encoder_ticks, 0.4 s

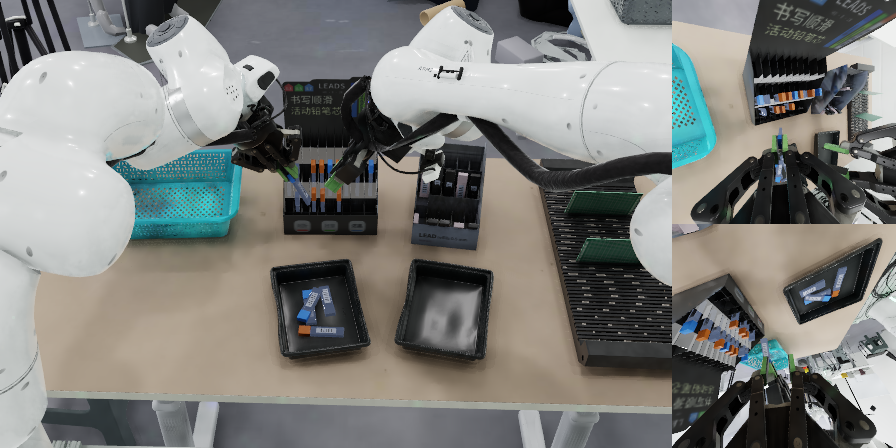R joints 32 19 4 -97 32 133 122, 561 78 185, 5 53 -85, -97 22 8, 29. L joints -51 8 35 -117 -38 138 9, 606 161 160, 22 -44 -87, -6 -90 44, 6. Camera -405 53 968, 74 2 -68, 3 -100 0
2407,2266,2097,950,2410,3566,3439,29,1462,2138,2445,719,1618,3615,2147,6

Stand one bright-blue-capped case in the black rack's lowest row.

2407,2268,2095,951,2407,3566,3441,30,1384,2167,2487,767,1910,3635,1892,0
